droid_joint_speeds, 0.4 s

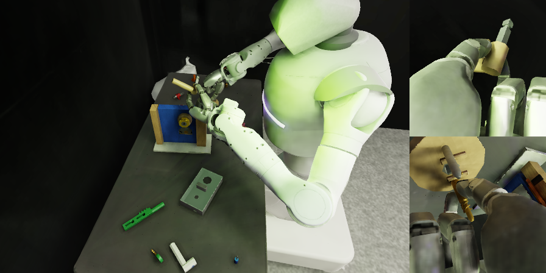R joints 12 -69 56 115 -98 4 -27, 402 -257 81, 16 29 -94, -92 40 -4, 6, tips -45 -84 193, -43 -96 192, -29 -73 101, -9 -76 96, 11 -84 87. L joints 35 -45 47 117 4 -22 -19, 440 -5 327, 22 -87 44, 42 -32 -85, 19, tips -43 83 193, -44 111 194, -23 80 98, -2 81 92, 15 86 84. Camera 364 727 826, 4 -70 -72, -100 -5 0

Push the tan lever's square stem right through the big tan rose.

[-0.02, -0.01, 0.06, 0.03, 0.02, 0.04, -0.01, 1.00, 0.000, 0.000, 0.000, 0.000, 0.000, 0.000, 0.000, 0.000, 0.000, 0.000, 0.000, 0.000, 0.000, 0.000, 0.000, 0.00, 0.00, 0.00, 0.00, 0.00, 0.00, 0.00, 1.00, 0.000, 0.000, 0.000, 0.000, 0.000, 0.000, 0.000, 0.000, 0.000, 0.000, 0.000, 0.000, 0.000, 0.000, 0.000]
